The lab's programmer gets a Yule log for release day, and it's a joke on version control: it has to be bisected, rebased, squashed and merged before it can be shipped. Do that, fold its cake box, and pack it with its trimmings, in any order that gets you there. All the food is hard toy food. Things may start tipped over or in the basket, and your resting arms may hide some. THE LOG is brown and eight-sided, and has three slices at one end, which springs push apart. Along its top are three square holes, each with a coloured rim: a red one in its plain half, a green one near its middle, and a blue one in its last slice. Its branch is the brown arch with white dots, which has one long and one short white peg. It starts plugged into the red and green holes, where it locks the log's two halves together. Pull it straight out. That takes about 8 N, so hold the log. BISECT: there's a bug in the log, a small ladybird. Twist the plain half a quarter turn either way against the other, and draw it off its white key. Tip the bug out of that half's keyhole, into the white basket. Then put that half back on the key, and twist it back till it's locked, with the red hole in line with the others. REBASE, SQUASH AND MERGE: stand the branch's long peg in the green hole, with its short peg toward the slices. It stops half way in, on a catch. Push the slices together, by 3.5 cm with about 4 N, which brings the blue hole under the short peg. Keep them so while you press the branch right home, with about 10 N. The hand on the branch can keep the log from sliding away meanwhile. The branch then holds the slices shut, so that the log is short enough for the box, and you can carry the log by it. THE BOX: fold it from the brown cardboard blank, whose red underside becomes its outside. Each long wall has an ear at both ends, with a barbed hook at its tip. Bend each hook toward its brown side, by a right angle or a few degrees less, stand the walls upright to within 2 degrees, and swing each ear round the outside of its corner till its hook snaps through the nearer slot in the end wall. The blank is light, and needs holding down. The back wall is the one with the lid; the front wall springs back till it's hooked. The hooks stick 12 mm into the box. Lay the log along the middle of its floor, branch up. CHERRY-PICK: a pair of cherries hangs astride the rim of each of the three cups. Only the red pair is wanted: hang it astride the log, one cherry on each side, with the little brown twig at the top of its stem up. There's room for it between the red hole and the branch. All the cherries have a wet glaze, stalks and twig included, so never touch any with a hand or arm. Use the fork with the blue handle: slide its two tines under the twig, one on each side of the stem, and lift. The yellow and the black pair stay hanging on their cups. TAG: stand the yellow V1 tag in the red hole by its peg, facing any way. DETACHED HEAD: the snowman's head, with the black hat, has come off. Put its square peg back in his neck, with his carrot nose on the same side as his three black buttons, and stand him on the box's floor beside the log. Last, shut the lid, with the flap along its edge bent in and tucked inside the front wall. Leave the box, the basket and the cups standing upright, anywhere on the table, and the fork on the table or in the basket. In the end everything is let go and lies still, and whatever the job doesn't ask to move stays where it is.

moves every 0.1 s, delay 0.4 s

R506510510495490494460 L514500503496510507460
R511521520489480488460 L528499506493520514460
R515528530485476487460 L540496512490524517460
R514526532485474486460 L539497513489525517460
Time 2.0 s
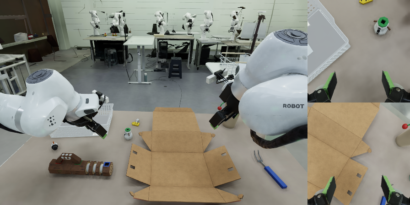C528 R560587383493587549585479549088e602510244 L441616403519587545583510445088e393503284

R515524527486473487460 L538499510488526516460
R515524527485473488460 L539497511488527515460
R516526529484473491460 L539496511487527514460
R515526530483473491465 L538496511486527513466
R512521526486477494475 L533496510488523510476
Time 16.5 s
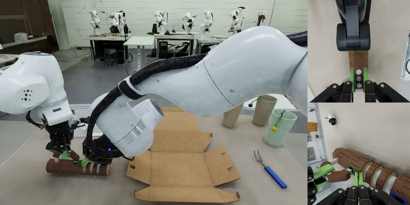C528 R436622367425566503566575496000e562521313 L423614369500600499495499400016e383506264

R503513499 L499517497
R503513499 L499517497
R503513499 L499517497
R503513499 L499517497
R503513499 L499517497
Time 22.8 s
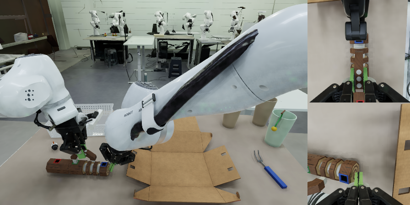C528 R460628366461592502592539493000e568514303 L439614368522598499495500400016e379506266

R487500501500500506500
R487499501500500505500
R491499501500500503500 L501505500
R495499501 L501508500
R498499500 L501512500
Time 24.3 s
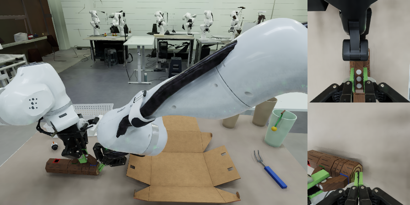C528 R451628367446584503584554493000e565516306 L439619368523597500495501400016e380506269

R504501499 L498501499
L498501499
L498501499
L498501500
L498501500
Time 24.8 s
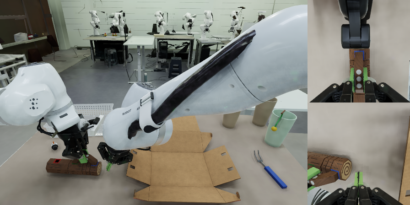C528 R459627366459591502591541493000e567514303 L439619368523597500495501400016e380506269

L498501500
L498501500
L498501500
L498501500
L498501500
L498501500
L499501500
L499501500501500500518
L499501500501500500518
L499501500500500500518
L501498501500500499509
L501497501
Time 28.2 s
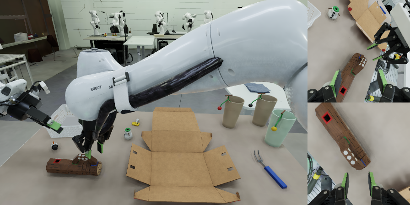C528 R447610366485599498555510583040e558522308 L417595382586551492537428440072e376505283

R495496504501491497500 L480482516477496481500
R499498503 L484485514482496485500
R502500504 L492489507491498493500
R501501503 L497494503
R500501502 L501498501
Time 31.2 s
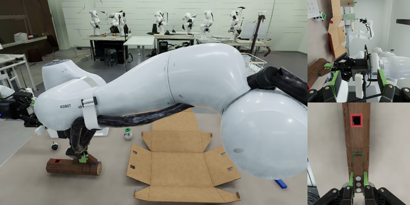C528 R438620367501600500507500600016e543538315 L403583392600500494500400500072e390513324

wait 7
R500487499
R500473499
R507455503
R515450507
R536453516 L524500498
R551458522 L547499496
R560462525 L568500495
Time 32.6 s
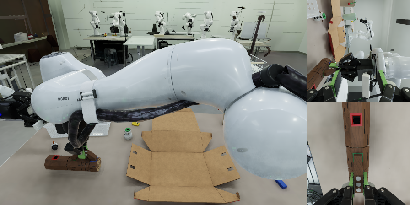C528 R438612367501600500507500600016e545536314 L403583392600500494500400500072e390512323

R557462523 L568500496
R553463521 L553501497
R553463522 L541501498
R544470518 L517500499
R533478513 L505500500
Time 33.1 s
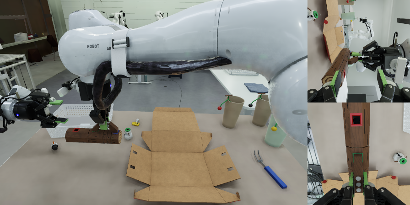C528 R460588378501600500507500600016e558523311 L423582390600500493500400500072e389508313

R513492505 L497500500
R502499502
R497502499
R498501500
hold
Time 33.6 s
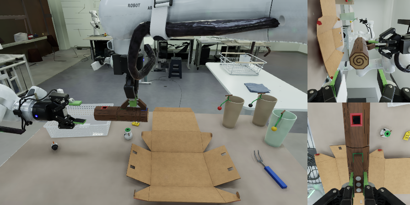C528 R483572387501600500507500600016e570515307 L437583390600500494500400500072e388506306

hold
hold
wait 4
L511500500500500498500
L521500500
L529501500500500498500
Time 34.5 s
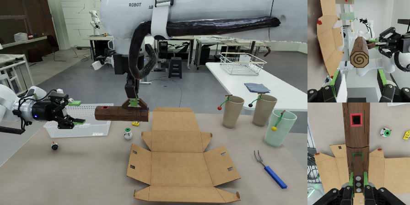C528 R483572387501600500507500600016e570515307 L436583390600500494500400500072e388506306

L528500500
L527498499
L528498499
L524498499
L519499499
L508498500499499499460
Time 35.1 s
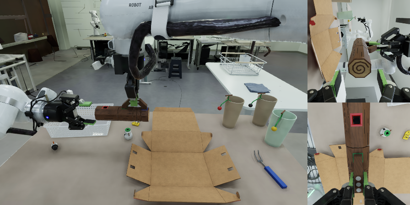C528 R483572387501600500507500600016e570515307 L448583389600497493497400500072e390506306

L503499500499499499460
L499499501500499500460
L500499500500499500460
L500499500500499500460
L500499500500500500460
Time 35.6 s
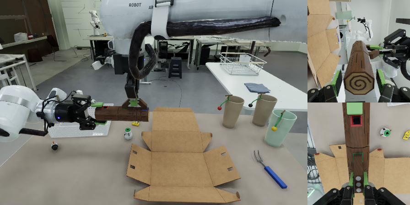C528 R483572387501600500507500600016e570515307 L457582389600497493497400500064e390505304

L500499500500500500460
hold
hold
hold
hold
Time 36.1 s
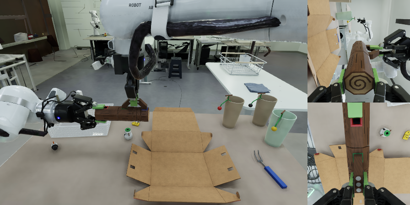C528 R483572387501600500507500600016e570515307 L457582389600497494497400500051e390505304

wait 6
L500500500512499499490
L500500500524499498490
L500500500529499498490
L500500500530499498490
L500500500531499498490
L500500499531499498490
L500500499530499497490
L499500499530499497490
L500500499531499498490
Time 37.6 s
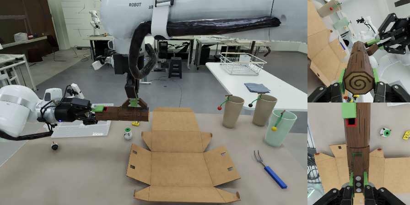C528 R483572387501600500507500600016e570515307 L457582389600497494495411455051e390505304

L500500500531499498490
L500500499531499498490
L500500499531500498490
L500501499526500498490
L500501499522500498490
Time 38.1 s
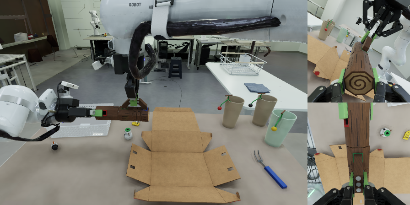C528 R483572387501600500507500600016e570515307 L457582389600497494493450414051e390505303

L500501499512500499490
hold
L495500500
L489501500
L484501500
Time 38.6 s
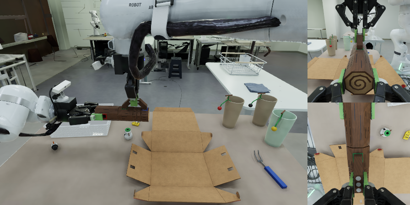C528 R483572387501600500507500600016e570515307 L457582389600497494494495400051e390505303

L484502501500500499490
L478503502500500497490
L471505502500501495490
L459500505500498496490
L456495509500494498490
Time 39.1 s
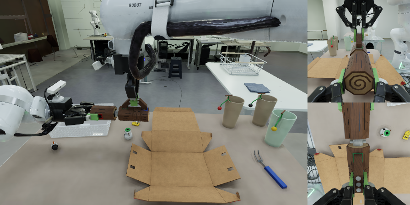C528 R483572387501600500507500600016e570515307 L452582389600497494494496400051e389505304

L450492518500489500490
L446494525500487499490
L453505542500485499490
L462513553500485499490
L480524560500486500490
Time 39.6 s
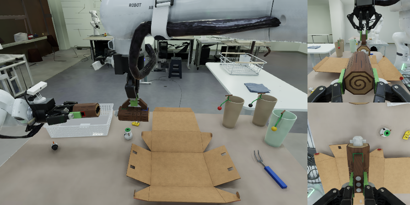C528 R483572387501600500507500600016e570515307 L433581393600491502502497400051e389507310

L489526560501487499490
L499529552500489501490
L503531546499491503490
L503528526497495509490
L501528511495498512490
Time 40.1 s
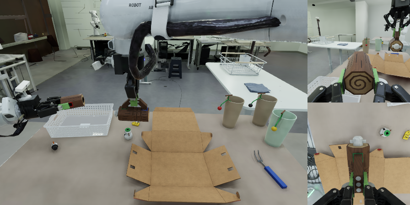C528 R483572387501600500507500600016e570515307 L413586417595490529529496404051e391511322

L499516500497500508490
L500503500
hold
L500502500
L500502500
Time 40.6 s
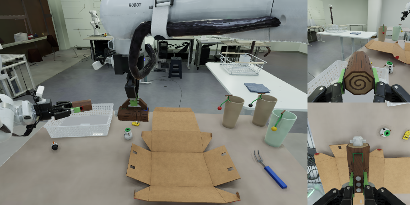C528 R483572387501600500507500600016e570515307 L413601432592502539540496408051e396517332

L500502500
L500502500
L500502500
hold
hold
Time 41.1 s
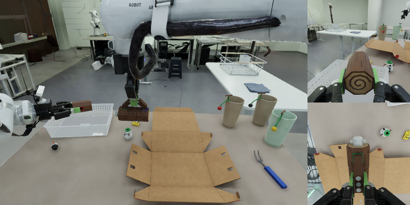C528 R483572387501600500507500600016e570515307 L413601432592502539539496408051e396517331

hold
hold
hold
hold
L501513500496500509490
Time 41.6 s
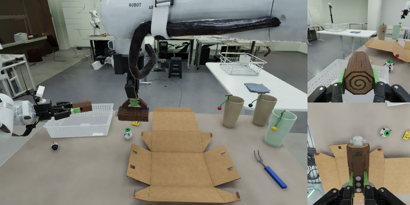C528 R483572387501600500507500600016e570515307 L413601432592503539539497408051e397517331

L502527501492500518490
L504529501491500522490
L504523500491500520490
L502521499491500520490
L504516501492500520490
L505508502492500519490
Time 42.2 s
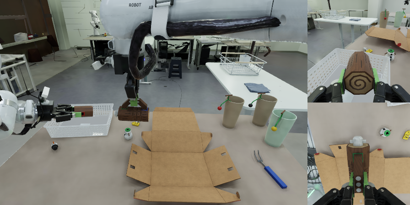C528 R483572387501600500507500600016e570515307 L414609433590521538540497408051e398516329

L504504501492500519490
L503499501492500518490
L504497501493499518490
L502498500496500510490
L500498499499500503490
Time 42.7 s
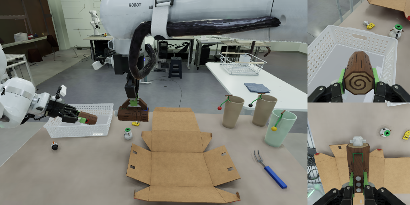C528 R483572387501600500507500600016e570515307 L416618434576556532541497409051e401512322

L496500498
L498500500
hold
hold
L498486500502499496490
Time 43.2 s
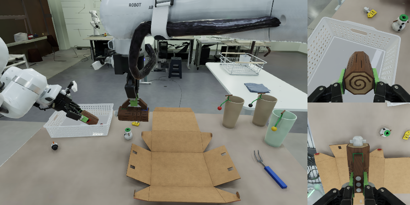C528 R483572387501600500507500600016e570515307 L417617434564572527541497409051e402509317

L496473500504499492490
L496466492504503489490
L497470486503505490490
L501474472503512492490
L503473461503517493490
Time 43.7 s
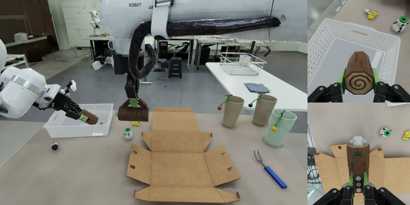C528 R483572387501600500507500600016e570515307 L417614434566569529542498409051e400509316

L500477460501516494490
L498482470501512495490
L502492485501506498490
L501498495
hold
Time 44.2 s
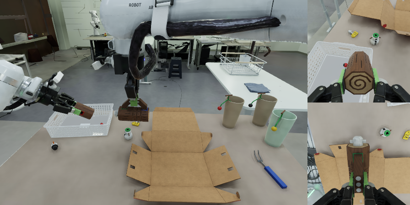C528 R483572387501600500507500600016e570515307 L417599422581555518524497403051e391506308

hold
hold
hold
hold
hold
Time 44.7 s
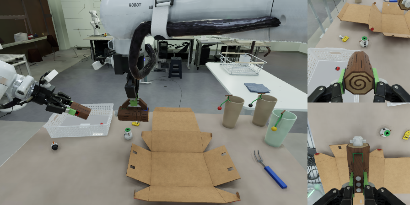C528 R483572387501600500507500600016e570515307 L417596416584552512516497401051e388505305

hold
L513492486499507490490
L525484473499514479490
L531480466499517472490
L531482468499516472490
L535480469499515474490
L532484473499513477490
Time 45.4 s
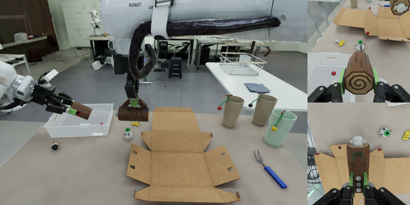C528 R483572387501600500507500600016e570515307 L421593412589544506509495401051e389506306

L531490482500507486490
L530495489500503492490
L529496494
L528496494
L517500499
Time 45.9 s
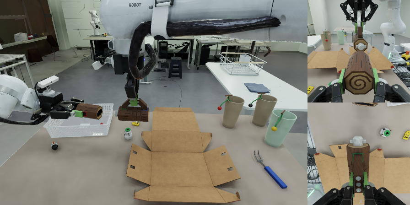C528 R483572387501600500507500600016e570515307 L439584395598501479479496402051e397510319

L505499500
L497500502
hold
hold
hold
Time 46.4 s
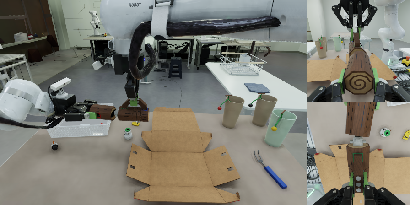C528 R483572387501600500507500600016e570515307 L451583391597497478478497403051e398509317

hold
L503500501500500501490
L507499501
L509498501500500502490
L509497500
L505498499
L503500498
L502500498
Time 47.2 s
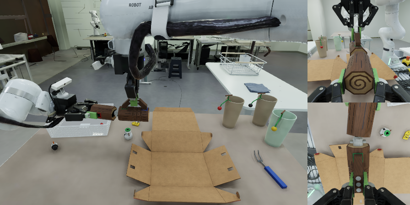C528 R483572387501600500507500600016e570515307 L452583392597498478478496403051e398509316

L502500498
L503500497500498501490
L504500498500496501490
L505500496500492500490
L505500495500490500490
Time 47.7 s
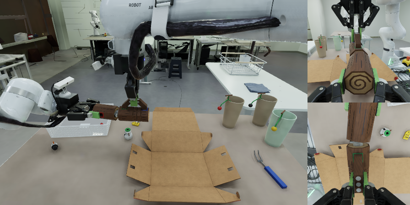C528 R483572387501600500507500600016e570515307 L454582391597498478478496403051e397508314

L505500495500490500490
L505500496500492500490
L505500498500496500490
L502500499
hold
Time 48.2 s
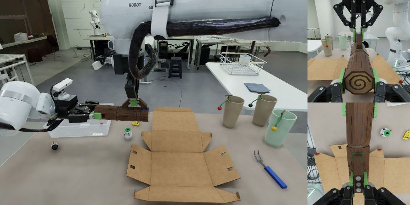C528 R483572387501600500507500600016e570515307 L456582390599499489489496401051e392506307

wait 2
L501500500487500501490
L501500500474500502490
L501500500468500502490
L500500500467500502490
L500499500467500502490
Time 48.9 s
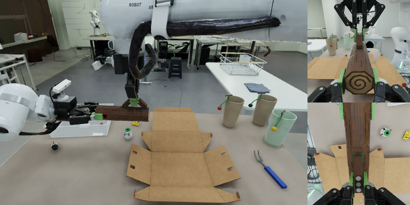C528 R483572387501600500507500600016e570515307 L457582389600499494494492401051e389505302

L500499500468501502490
L500499500469501502490
L500500500470501502490
L500500500472500502490
L500500500472500502490
